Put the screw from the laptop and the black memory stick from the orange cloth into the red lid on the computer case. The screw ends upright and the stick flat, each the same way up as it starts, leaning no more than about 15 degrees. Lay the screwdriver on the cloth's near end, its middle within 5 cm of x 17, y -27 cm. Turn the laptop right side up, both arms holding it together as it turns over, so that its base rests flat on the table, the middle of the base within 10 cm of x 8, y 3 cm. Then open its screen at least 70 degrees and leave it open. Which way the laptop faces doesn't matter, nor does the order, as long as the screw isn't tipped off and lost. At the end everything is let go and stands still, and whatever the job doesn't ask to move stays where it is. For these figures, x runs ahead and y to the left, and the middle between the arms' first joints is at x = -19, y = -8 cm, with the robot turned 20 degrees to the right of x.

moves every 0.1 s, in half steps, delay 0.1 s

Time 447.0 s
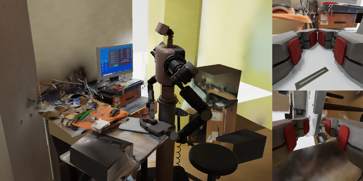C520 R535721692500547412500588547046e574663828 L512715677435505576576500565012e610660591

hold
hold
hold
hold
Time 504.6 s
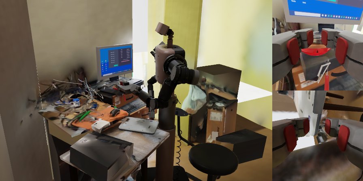C520 R535721692500547412500588547046e574663828 L464669767450505587587500550026e535656622

hold
hold
hold
hold
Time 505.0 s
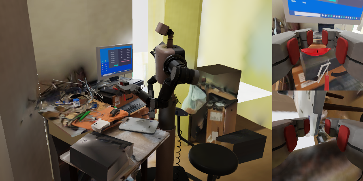C520 R535721692500547412500588547044e574663828 L464669767450505587587500550029e535656622

hold
hold
hold
hold
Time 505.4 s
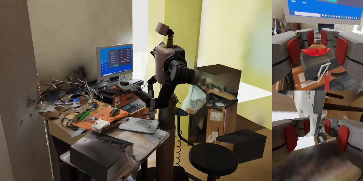C520 R535721692500547412500588547045e574663828 L464669767450505587587500550024e535656622

hold
hold
hold
hold
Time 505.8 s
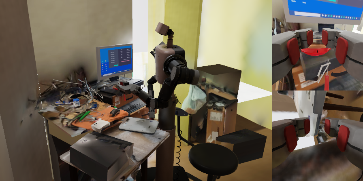C520 R535721692500547412500588547043e574663828 L464669767450505587587500550028e535656622

hold
hold
hold
hold
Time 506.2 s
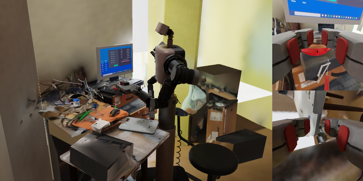C520 R535721692500547412500588547044e574663828 L464669767450505587587500550028e535656622

hold
hold
hold
hold
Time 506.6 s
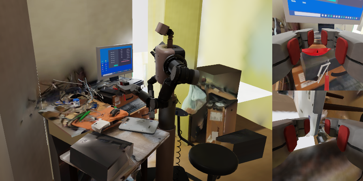C520 R535721692500547412500588547044e574663828 L464669767450505587587500550025e535656622

hold
hold
hold
hold
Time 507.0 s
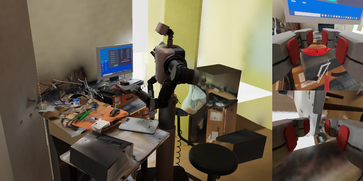C520 R535721692500547412500588547044e574663828 L464669767450505587587500550028e535656622

hold
hold
hold
hold
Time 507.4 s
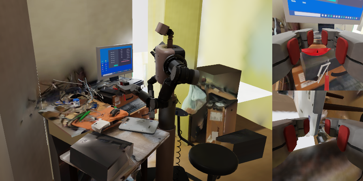C520 R535721692500547412500588547044e574663828 L464669767450505587587500550028e535656622

hold
hold
hold
hold
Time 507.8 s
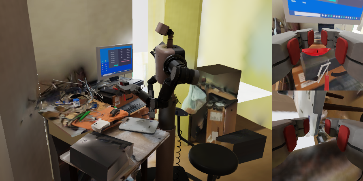C520 R535721692500547412500588547045e574663828 L464669767450505587587500550024e535656622

hold
hold
hold
hold
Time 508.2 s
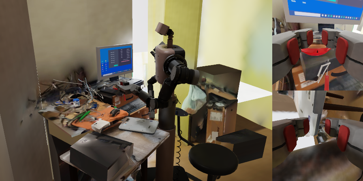C520 R535721692500547412500588547046e574663828 L464669767450505587587500550028e535656622

hold
hold
hold
hold
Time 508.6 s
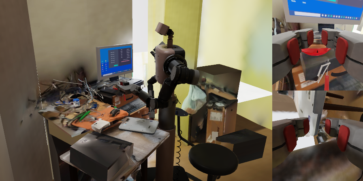C520 R535721692500547412500588547046e574663828 L464669767450505587587500550028e535656622

hold
hold
hold
hold
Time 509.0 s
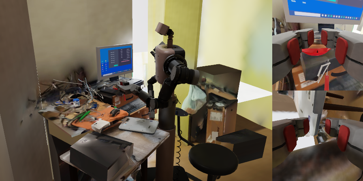C520 R535721692500547412500588547046e574663828 L464669767450505587587500550024e535656622

hold
hold
hold
hold
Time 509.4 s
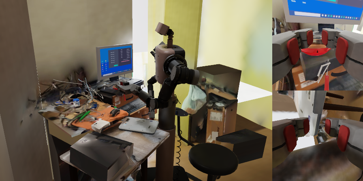C520 R535721692500547412500588547046e574663828 L464669767450505587587500550028e535656622

hold
hold
hold
hold
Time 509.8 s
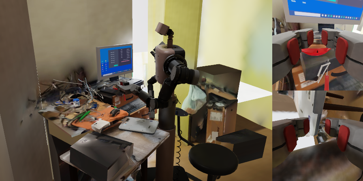C520 R535721692500547412500588547046e574663828 L464669767450505587587500550028e535656622

hold
hold
hold
hold
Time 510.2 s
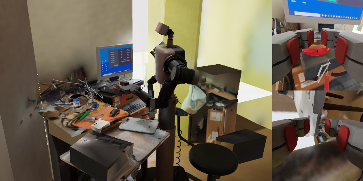C520 R535721692500547412500588547046e574663828 L464669767450505587587500550024e535656622

hold
hold
hold
hold
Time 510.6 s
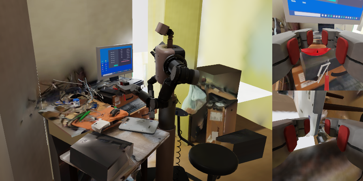C520 R535721692500547412500588547045e574663828 L464669767450505587587500550028e535656622

hold
hold
hold
hold
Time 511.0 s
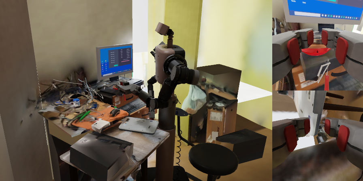C520 R535721692500547412500588547045e574663828 L464669767450505587587500550027e535656622

hold
hold
hold
hold
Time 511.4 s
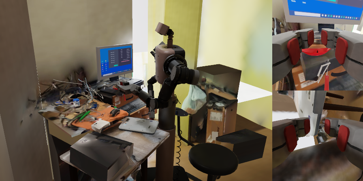C520 R535721692500547412500588547044e574663828 L464669767450505587587500550024e535656622

hold
hold
hold
hold
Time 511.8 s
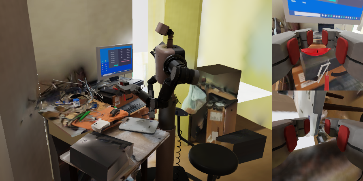C520 R535721692500547412500588547044e574663828 L464669767450505587587500550028e535656622

hold
hold
hold
hold
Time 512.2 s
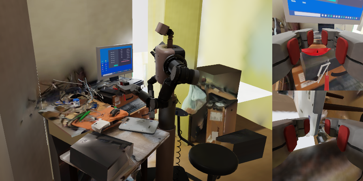C520 R535721692500547412500588547044e574663828 L464669767450505587587500550026e535656622

hold
hold
hold
hold
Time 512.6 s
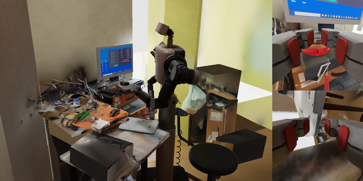C520 R535721692500547412500588547044e574663828 L464669767450505587587500550024e535656622

hold
hold
hold
hold
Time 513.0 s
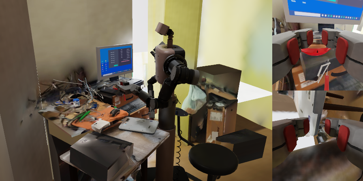C520 R535721692500547412500588547045e574663828 L464669767450505587587500550028e535656622

hold
hold
hold
hold
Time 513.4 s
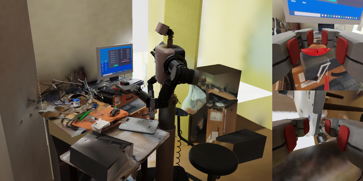C520 R535721692500547412500588547046e574663828 L464669767450505587587500550026e535656622

hold
hold
hold
hold
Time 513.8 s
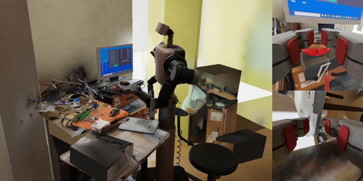C520 R535721692500547412500588547046e574663828 L464669767450505587587500550024e535656622

hold
hold
hold
hold
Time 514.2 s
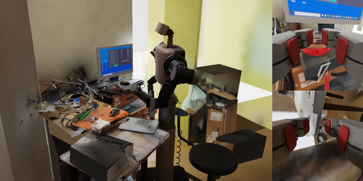C520 R535721692500547412500588547046e574663828 L464669767450505587587500550028e535656622

hold
hold
hold
hold
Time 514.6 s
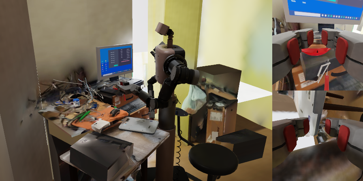C520 R535721692500547412500588547046e574663828 L464669767450505587587500550028e535656622

hold
hold
hold
hold
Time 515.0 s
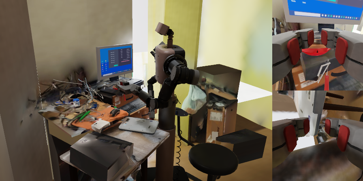C520 R535721692500547412500588547046e574663828 L464669767450505587587500550025e535656622

hold
hold
hold
hold
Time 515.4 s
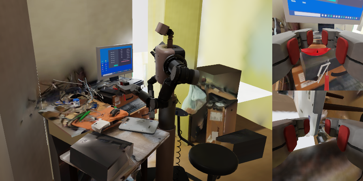C520 R535721692500547412500588547046e574663828 L464669767450505587587500550028e535656622

hold
hold
hold
hold
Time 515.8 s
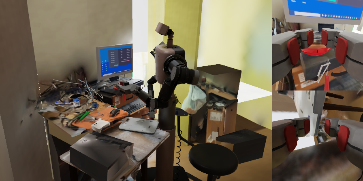C520 R535721692500547412500588547045e574663828 L464669767450505587587500550027e535656622

hold
hold
hold
hold
